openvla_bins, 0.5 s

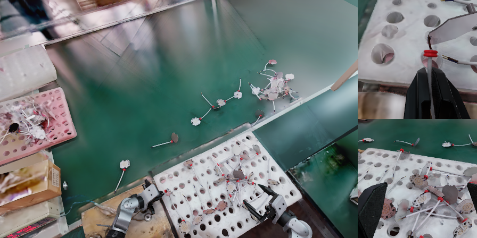R 274 280 741, -63 -47 61, 75 -56 35, 82. L -71 322 862, 70 -4 71, 51 72 -47, 3. Camera 953, 0 -54 -84

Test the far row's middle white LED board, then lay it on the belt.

128 128 128 128 128 128 255 124 107 116 139 98 134 0
